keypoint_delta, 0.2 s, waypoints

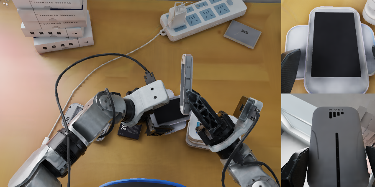R 85 551 260, -59 -41 70, 3 85 52, 63. L 49 727 293, 73 65 21, 30 -2 -96, 77. Camera 739, 0 91 43, 100 0 0

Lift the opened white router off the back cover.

R499500500501511508500488493 L499499500501500495499500504
